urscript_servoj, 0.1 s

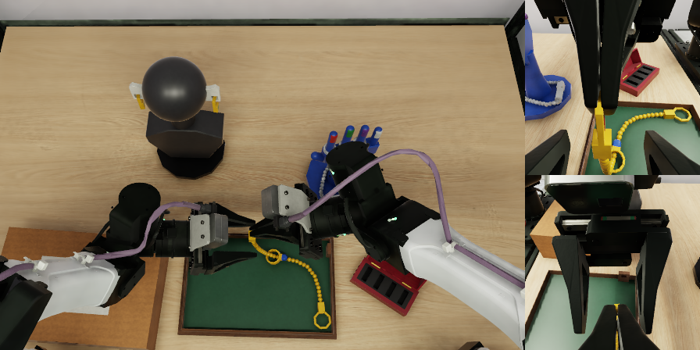R joints 33 85 44 -2 -51 -36, 226 -4 156, -3 90 -43, 100 4 1, 3. L joints -29 95 24 49 56 18, 222 15 120, 4 -97 -22, -100 -4 -1, 51. Camera 6 -1 871, 40 -1 -92, -1 -100 1
servoj([0.5769, 1.4782, 0.7668, -0.0379, -0.8872, -0.6259]) # right
rq_move(248) # right
servoj([-0.5140, 1.6513, 0.4259, 0.8489, 0.9711, 0.3194]) # left
rq_move(114) # left

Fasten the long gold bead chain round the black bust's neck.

servoj([0.5778, 1.4792, 0.7740, -0.0675, -0.8865, -0.6256]) # right
rq_move(255) # right
servoj([-0.5145, 1.6545, 0.4203, 0.8429, 0.9662, 0.3126]) # left
rq_move(112) # left
